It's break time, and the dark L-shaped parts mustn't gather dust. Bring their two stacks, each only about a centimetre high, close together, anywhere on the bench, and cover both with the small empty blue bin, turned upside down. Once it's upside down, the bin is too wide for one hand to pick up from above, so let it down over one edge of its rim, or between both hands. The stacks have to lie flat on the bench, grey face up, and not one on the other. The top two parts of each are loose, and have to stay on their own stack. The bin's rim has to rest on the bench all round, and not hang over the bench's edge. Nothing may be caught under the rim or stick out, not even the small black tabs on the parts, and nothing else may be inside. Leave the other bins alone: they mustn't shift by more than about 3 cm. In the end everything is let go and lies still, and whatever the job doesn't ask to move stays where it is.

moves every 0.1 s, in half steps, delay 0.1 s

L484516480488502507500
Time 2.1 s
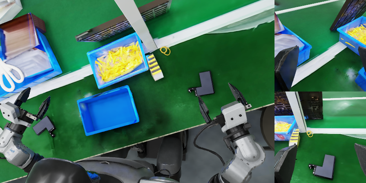C576 R513671268462528588592507537080e509674192 L377675271538528588593493463080e386682202

L467532459480506513500
L467528462481506511500
L464528460481506514500e474468459
L460532455478506516500e471460453
L467524462482506512500
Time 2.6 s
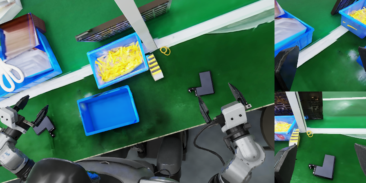C576 R513671268462528588592507537080e509674192 L371681263538544581591496459080e383678196

L468524465484506511495
L462530456480506513495
L464526460481504514500e480460468
L462528459480504516500e480456468
L462528456479506515500
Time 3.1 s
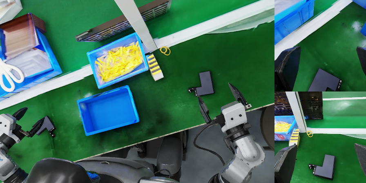C576 R513671268462528588592507537080e509674192 L364688254537561570589498455076e378671189

L466522464484504511500
L463524462482504512500
L464526460481504514500e486462484
L461526458480504516500e484456485
L475512477490502508500
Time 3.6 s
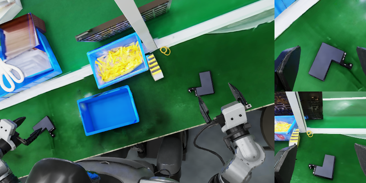C576 R513671268462528588592507537080e509674192 L357695245534575557587498451076e375664185

L478508486496500507494
L478508483493500507494
L475510479492502509500e492474495
L477508480492500509500e491472496
L483504486494500506500
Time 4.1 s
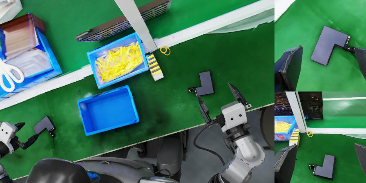C576 R513671268462528588592507537080e509674192 L354698240531581550586499448070e373659184

L485502490
L483502489497498505500
L483504486494498506500
L483502486494498506500
L485500490e494482498
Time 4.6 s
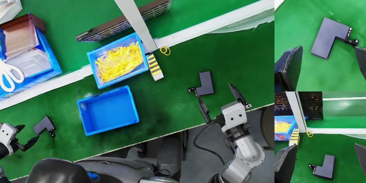C576 R513671268462528588592507537080e509674192 L352700238530583547585499448070e372657184

L489496495e495484497
L493494500
L493492503
L493492500
L493494500
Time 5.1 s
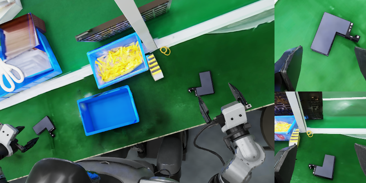C576 R513671268462528588592507537080e509674192 L352701237529584545585499447070e372655184

L493494500
L493494500
L492492502
L493492500
L491492499
L493492500
L491492499
L492504505501510503500
L496516509498524506500
L495526511496534507494
L497528508493536507494
L497528508493536507494
L500528504493534507500e484494540
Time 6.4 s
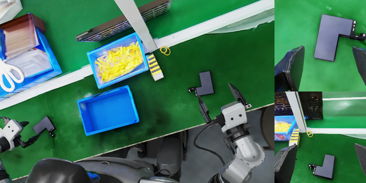C576 R513671268462528588592507537080e509674192 L352705240535586537572501431064e369656190

L497520501494522506500e487488527
L496516500498512503500
L497514505502506501500
L494512506502506501500
L492508502
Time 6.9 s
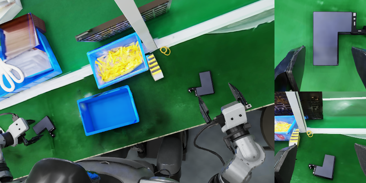C576 R513671268462528588592507537080e509674192 L353710241539588528560499420062e367656196

L492508502
L492508502e496494507
L492512502e497494508
L493506503
L495502504
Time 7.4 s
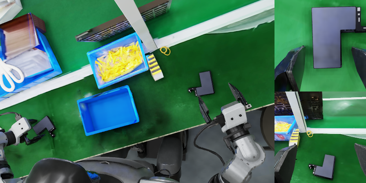C576 R513671268462528588592507537080e509674192 L353713241539588526558499418062e367657198

L494502498
L494502498
L494502498
L495502497
L495502497
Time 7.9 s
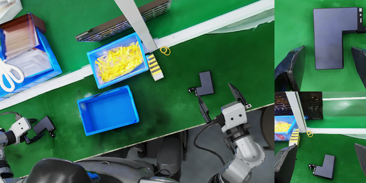C576 R513671268462528588592507537080e509674192 L353713241539588527557500418061e367657198

L494502498
L496500500
L495502497
L495502497
L494500498
L494500498
L495500497
L495500497500496500467
L494500498500496500467
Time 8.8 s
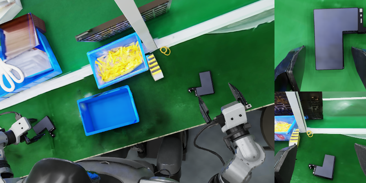C576 R513671268462528588592507537080e509674192 L353713242538588527558500418055e367657198

L495500497500496500479
L495500497499494502493
L494500498500496500493
L495500497498496499493
L493500496
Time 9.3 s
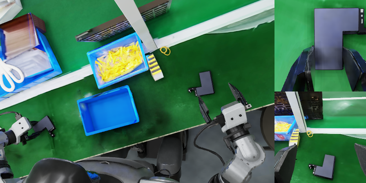C576 R513671268462528588592507537080e509674192 L353713242538588528558501418035e367656198

L493500496
L494500498
L494500498
L495500497
L493500496
L495500497
L507496497
L517490499500498500490
L539490499500502500490
L554490504503506499490
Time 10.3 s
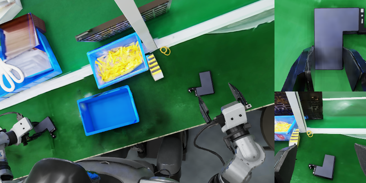C576 R513671268462528588592507537080e509674192 L355713241538589526557499418035e367655196

L563492510504508500490
L563492512504506500490
L562492511504506500490
L560492510503506502490
L558492509503508502490
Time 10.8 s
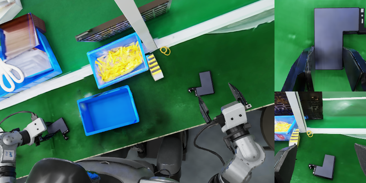C576 R513671268462528588592507537080e509674192 L370713240541588523551498414035e368653191

L559494507503508502490
L562496504503508502490
L562498504502506501490
L548498507
L535498513
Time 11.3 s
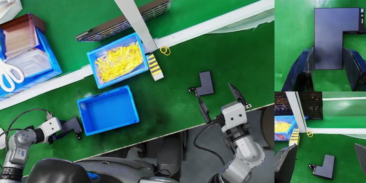C576 R513671268462528588592507537080e509674192 L384712241543588521545499411035e368652189

L522502517
L516506515
L509508508
L501504506
L498500503501500503514
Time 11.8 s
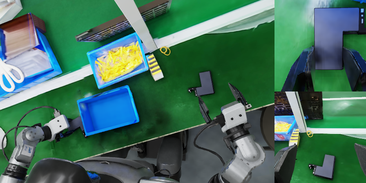C576 R513671268462528588592507537080e509674192 L389713243542588520545499411035e368653191

L498500503
L494500501502498501496
L492500505502496501489
L492500505502496501494
L492500505
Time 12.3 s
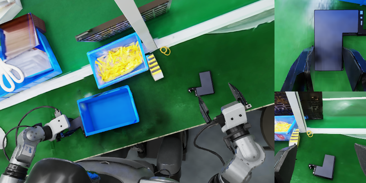C576 R513671268462528588592507537080e509674192 L390713244543588521544500410036e368653192

L492500502
L492500502
L493500503501498503514
L493500503501498503514
L492500502501498503508
L491500503
